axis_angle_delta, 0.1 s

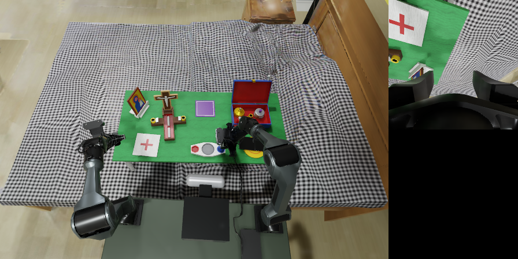R 328 -111 324, -1 34 -94, -100 -4 0, 16. L 264 397 459, 49 18 -85, -34 94 0, 61. Camera -138 21 1347, 47 1 -88, 5 -100 2

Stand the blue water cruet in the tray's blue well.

right rotation: -0.02 -0.91 0.42 0.2; gripper: 3.0
left position: 0.0 0.0 0.0; rotation: -0.52 -0.75 0.41 0.1; gripper: 6.2
